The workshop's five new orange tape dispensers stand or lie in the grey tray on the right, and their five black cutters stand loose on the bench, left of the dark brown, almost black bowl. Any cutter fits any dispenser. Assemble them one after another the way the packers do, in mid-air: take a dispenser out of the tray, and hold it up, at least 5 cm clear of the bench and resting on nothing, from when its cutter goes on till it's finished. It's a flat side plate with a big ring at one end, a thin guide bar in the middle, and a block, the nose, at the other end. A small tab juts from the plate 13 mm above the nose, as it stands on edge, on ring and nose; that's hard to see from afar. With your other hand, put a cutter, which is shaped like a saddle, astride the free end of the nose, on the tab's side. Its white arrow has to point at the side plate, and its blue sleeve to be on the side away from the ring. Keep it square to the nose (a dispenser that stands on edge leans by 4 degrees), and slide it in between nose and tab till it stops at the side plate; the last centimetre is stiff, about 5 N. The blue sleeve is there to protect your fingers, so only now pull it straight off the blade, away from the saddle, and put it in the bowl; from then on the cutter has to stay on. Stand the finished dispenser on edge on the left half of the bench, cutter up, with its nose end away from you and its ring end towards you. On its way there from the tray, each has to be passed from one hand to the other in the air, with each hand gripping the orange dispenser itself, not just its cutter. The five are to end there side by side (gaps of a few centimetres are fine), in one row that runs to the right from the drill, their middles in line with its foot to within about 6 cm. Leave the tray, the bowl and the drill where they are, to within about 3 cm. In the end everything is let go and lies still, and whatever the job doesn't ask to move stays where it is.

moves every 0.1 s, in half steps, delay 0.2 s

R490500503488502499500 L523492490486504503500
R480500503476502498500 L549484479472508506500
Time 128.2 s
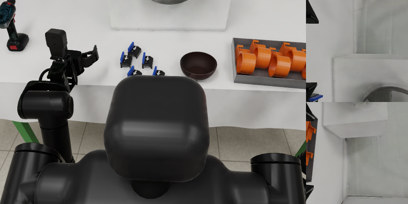C548 R627625424493500600599507507102e592679333 L434645454511509599599500489102e428691339

R474490504474502496500 L561458476481512509500
R486492503484502497500 L537464487488508507500
R486494503489498493500 L523482486474502506500e390414566
R490498501488502499500 L511488487476500504500e405422555
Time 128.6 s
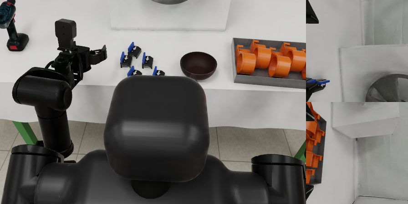C548 R623625425494515599600508505102e599673334 L444643450517522596598502482102e425685349

R488500501478506501500e600422435 L526476474468504506500e413398570
R484496495470506502500e610390436 L540468465460508509500e403372577
R473492490462506501500e609366447 L553464458451510511500e393344575
R467490488456506499500e596352465 L555464454445510514500e378310568
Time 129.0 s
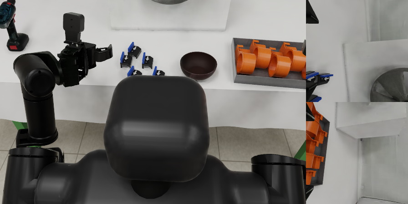C548 R621626427494522597600506505102e607667331 L449642449518531593598503480102e413675355

R467490484452506499500e586336470 L551472454439508516500e386288558
R471492482448508500500e578322463 L543482459437504520500e413282546
R481496481448510498500e562318466 L528488470447500520500e450314533
R493504480448514498500e537340487 L521486485465500516500e486364523
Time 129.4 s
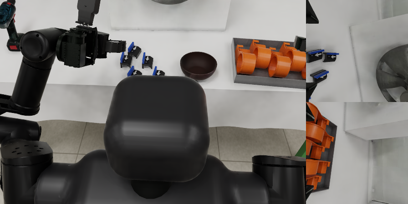C548 R614625429494537593600505505102e618650327 L464635442527553581595500468102e400652365

R503512484452514499500e507382520 L522486493481502511500
R495514492456512499500e489412543 L524490492484502507500
R488508499464506498500e481432547 L524492492486502505500e511446507
R480506503470502498500 L518490495490502505500
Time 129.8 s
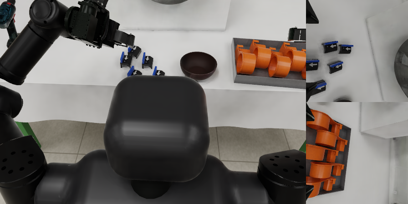C548 R610624427499562579600504498102e624626328 L470633438522573565594501466102e396627370

R482506505478502498500 L512492495492502505500
R482506505482502497500 L512494495492502503500
R492502503490500499500e494468504 L506496500e493462492
R492502503490500501500e494464502 L504496500496500502500e491458491
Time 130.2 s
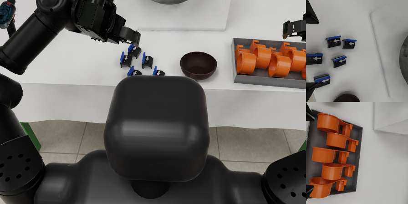C548 R606624427502576565600502495102e620615336 L473632436522578558594501465102e398619372

R498500500486504497500 L502494498496500504500
R494502502490502499500 L506498498
R490502503490500499500 L506498498496502500500
R490500501486502499500 L508498497494502500500e501460492
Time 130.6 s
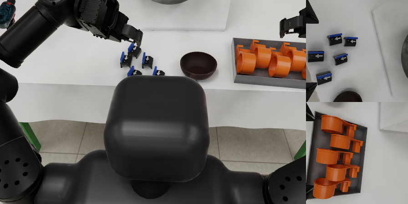C548 R605624427503581559600501494102e618609338 L475631435521580556593500464102e399613371

R490500503490500499500e486462505 L506498498e497454488
Re498474494 L494496502
R508500499
R504502500
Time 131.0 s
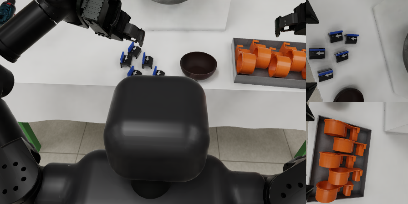C548 R602624428502585553600501495102e615604340 L476630435522582553593499462102e399608370

hold
hold
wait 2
R499512508496486496491 L500512496502498500460
R495522516491470493491 L499526492504498500460
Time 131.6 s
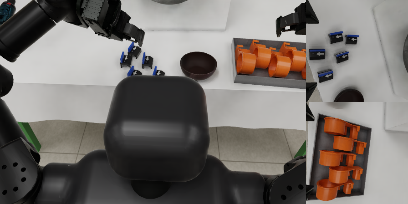C548 R603624428503585553600500494102e615602340 L476631435522582553593500463102e398607370

R497524520489466489493 L499538488504500500466
R501528520487458487500e466424496 L499538488504500498485e473500482
R505532522485452483500e466442502 L501536488e473496480
R506530524483446483500e466450506 L495534488506500502500
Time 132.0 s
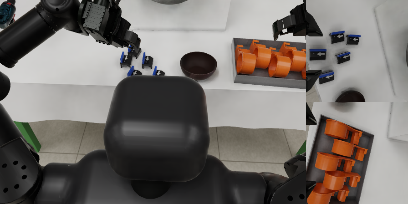C548 R601628431497586550600499508094e612595340 L476636433522580556593499464063e395610369

R502536530481440481500e465458514 L497536488
R498544534479434479500e463466523 L499538486504500500500
R495558538476432478500e460478533 L499536488504498498500
R491570539476432478500e461494543 L501536486504500498500
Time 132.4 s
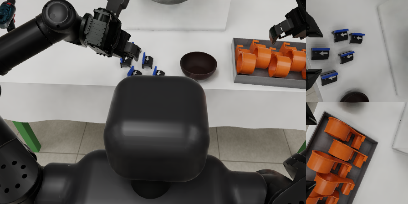C548 R601633436491589546596495527094e608589341 L476642431522578559593500464061e391611365

R492570533476438478500e465504544 L499536488504500498500e483512487
R498562524479452481500 L501536488504500498500e483510487
R499538522485464487500 L497536488504500500500
R499528520489466491500 L499534486504500500500
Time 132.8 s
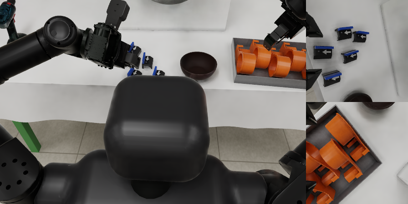C548 R599644444486595530576491564094e602588348 L476649429524575561594499465061e387615363

R497522516489464491500 L499530488
R499522512489466491500 L499528490
R497516510489466491500 L500522494502500500500
R499514508489464491500 L500518494
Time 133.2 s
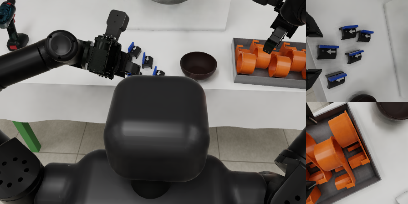C548 R598649447487598518555493583094e597591354 L476655427524574563594500465061e385618361

R500508506496480494500 L500512494
R500510506494482494500 L500510496
R499510508491470493500 L500512496502500500500
R496510506494480494500 L500512496
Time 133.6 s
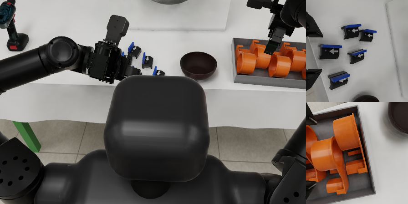C548 R598651449489599509536495593094e594594358 L476657427524573564594500465061e384619361

R498508506496486496500 L500514496
R497510508496480494500 L500514496502500500500
R496510506496488496500 L498512496
R496502504 L500506496
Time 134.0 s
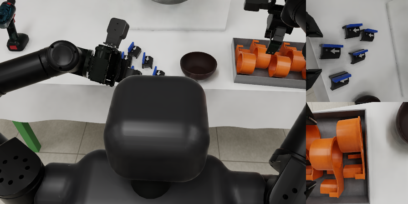C548 R598653450492600503521499598094e591597361 L476659426524572565594500465061e384620360

R496500502 L500502500
R494502500
R494502500
R496500502
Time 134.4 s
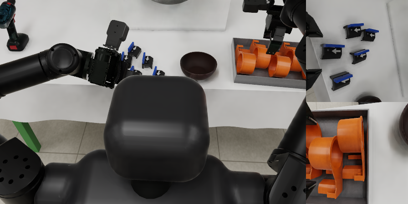C548 R598653450493600501518500598094e590599363 L476660426524572565594500465061e383621360

hold
hold
R496502500
R496502500
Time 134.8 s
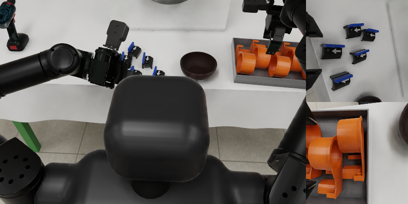C548 R598653450493600501518500598094e590599363 L476660426524572565594500465061e383621360

R496500500
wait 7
R496524504 L505518516
R495548508502498500500 L510536533
R494558504 L510544535
R498552500 L510540531
R500540498 L508530524
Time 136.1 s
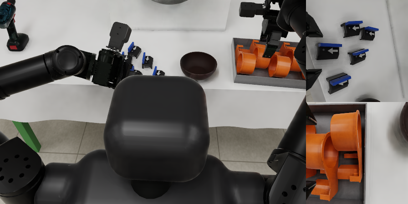C548 R597659452493600503517499599094e590601364 L477664430524571566594501465061e385623362

R502530496 L505524518
R504516498498500500460 L501512512500498498460
R504508498498500500460 L500504504500498498460
R502504498500502500460 L498502502498500500460
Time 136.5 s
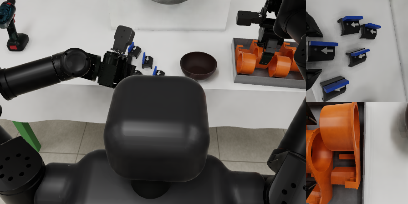C548 R596666452493600502517499599090e591603364 L479669434524572565594500465056e388625364

R500502498500500500460 L498502500498500500463
R502472498500500500460 L496476500500506500463
R504444498498500500460 L494452500500512500463
R502424504 L489456509502524500490
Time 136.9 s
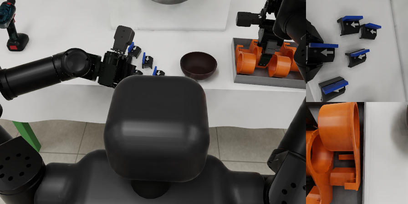C548 R596666451493600502517499599075e590603364 L479670434525572565593500464038e388624364

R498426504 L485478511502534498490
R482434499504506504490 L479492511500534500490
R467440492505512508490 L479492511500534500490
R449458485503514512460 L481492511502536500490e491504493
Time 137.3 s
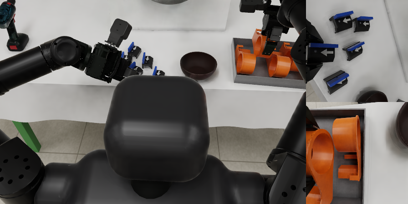C548 R596652451492600502518500598070e588599364 L478665434538572558584499445038e385621362

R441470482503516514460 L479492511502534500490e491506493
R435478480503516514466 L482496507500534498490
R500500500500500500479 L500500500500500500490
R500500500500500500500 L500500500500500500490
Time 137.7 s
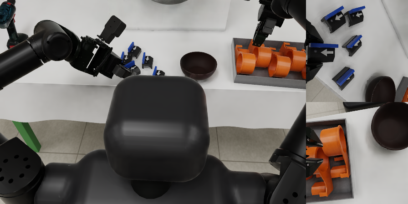C548 R585644449484599506530499596013e589591360 L475664436553572545565500424038e384621360

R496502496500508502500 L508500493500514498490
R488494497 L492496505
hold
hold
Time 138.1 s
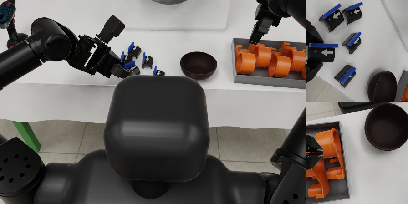C548 R583643448483598507531499595000e590590359 L475664436554572544562500422038e383621360

hold
R504504500500500498540 L490496505498510500490
R506504502498500498540 L482494507498518500490
R508506501498498496540 L479494509500526500490
R506506502500498494540 L482498505500534500490
R506504502500498496540 L482500507500536500490
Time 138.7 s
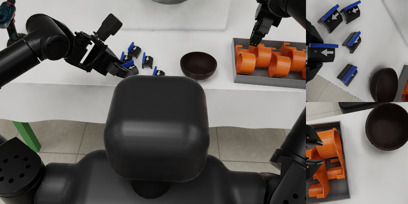C548 R584643448484598506531499595033e590590359 L473664436559572537554499416038e383621360

R504504502498498496540 L482500507500536500490
R506504502498498496527 L482502507500534500490
R506506502500498494514 L484502507500536500490
R506504502500498494505 L482502505500536500490
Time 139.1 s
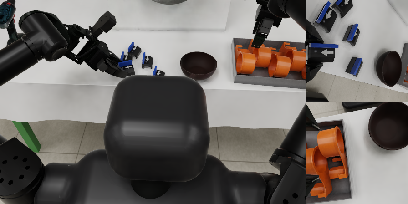C548 R585644449486599506529499596084e589591359 L470663437567572519528499404038e383620360

R504504502 L482502507500534502490
R504504502498498496500 L483502509500536502490
R508506501 L485500509500536500490e530516526
R506506502498498496500 L483502509500534500490e534520528
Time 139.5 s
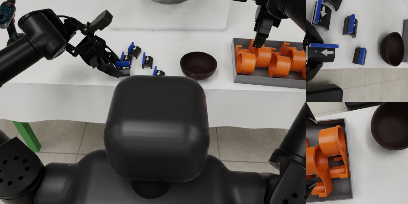C548 R586645449489599505528498596093e588591360 L467663437570572500500500400038e386621363

R506504502498498494500 L486502507500536498490
R504504502500496494500 L489520509500528498490
R506504502 L491538509500516500490
R508506499498498496500 L494536504498508500490
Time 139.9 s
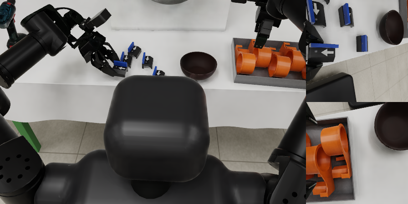C548 R587646450492600504526498596093e587592361 L464664438567572481473500404038e393624368

R508506501498498494500 L498526502
R506506502 L500512500500500500514
R504504502500498496500 L500506500500498500514
R508504501 L500500500500500500512
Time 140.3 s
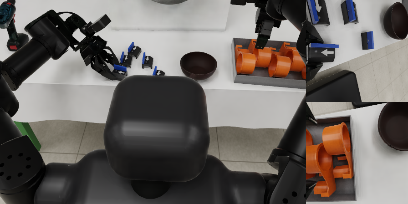C548 R588647450495600503525498597093e587592362 L463669439566572477468500405038e396626370

R508504501498498496500 L500500500500500500505
R508504501498498494500 L492478503
R506504502500498494500 L484456505
R504504502 L481440509
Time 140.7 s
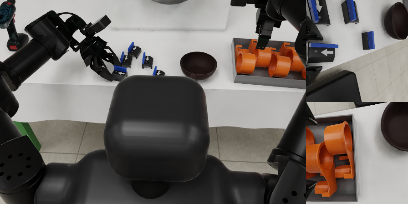C548 R589648450497600502523498597093e586593362 L463669438566572477468500405051e396626370

R504504502498498496500 L481440511
R506504502498498494500 L502456504500482500510
R506506502500498494500 L526472498498466502510
R506506502500498496500 L537480485498466504507
